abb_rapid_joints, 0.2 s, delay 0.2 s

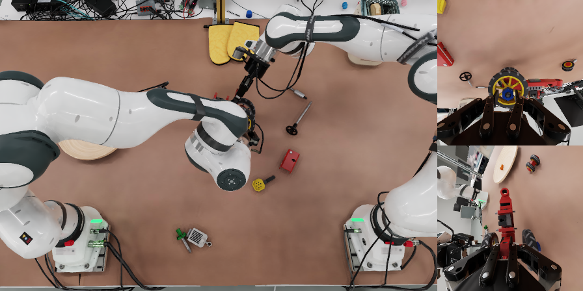R joints -5 48 47 -93 16 116 -41, 434 -41 158, -57 50 -66, 68 -17 -71, 17. L joints -41 23 -34 -118 82 127 70, 318 -50 178, 72 -11 -69, 29 95 15, 44. Camera -84 15 1045, 36 1 -93, -1 -100 -1
T_ROB_R: MoveAbsJ [-5.2,47.7,46.6,-93.2,16.0,115.6,-41.2], vmax, fine, tool0;
T_ROB_R: g_MoveTo 17.4;
T_ROB_L: MoveAbsJ [-41.1,22.7,-34.1,-118.5,82.4,127.1,69.5], vmax, fine, tool0;
T_ROB_L: g_MoveTo 43.8;

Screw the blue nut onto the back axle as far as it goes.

T_ROB_R: g_MoveTo 0.0;
T_ROB_L: MoveAbsJ [-39.6,16.1,-36.7,-118.8,68.7,126.5,74.5], vmax, fine, tool0;
T_ROB_L: g_MoveTo 77.5;
